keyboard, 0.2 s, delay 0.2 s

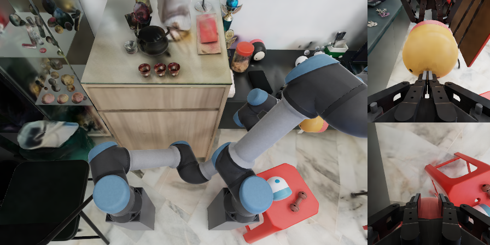R 722 861 530, -13 98 -17, -1 -17 -98, 30. L 574 866 534, 86 51 -9, 0 -17 -98, 1. Camera 1104, 2 86 51, 100 -2 0

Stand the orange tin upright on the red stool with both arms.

R> a1 f5 s9 e2 x1 L> f5 s5 e2 x1
